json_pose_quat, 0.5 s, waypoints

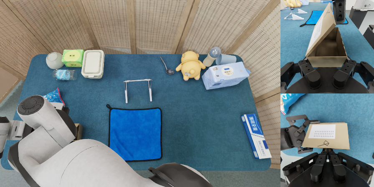R 271 374 120, -19 15 -97, 8 -98 -17, 1. L 290 430 28, 10 -81 -58, -99 -12 0, 83. Camera 247 0 849, 36 5 -93, 12 -99 0
{"right": {"position": [0.271, 0.374, 0.120], "rotation": [0.082, -0.991, -0.049, 0.093], "gripper": 0.001}, "left": {"position": [0.290, 0.430, 0.028], "rotation": [0.306, 0.664, -0.589, 0.345], "gripper": 0.083}}

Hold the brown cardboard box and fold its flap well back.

{"right": {"position": [0.298, 0.378, 0.133], "rotation": [0.093, -0.994, -0.059, 0.012], "gripper": 0.000}, "left": {"position": [0.290, 0.430, 0.027], "rotation": [0.305, 0.664, -0.589, 0.344], "gripper": 0.043}}
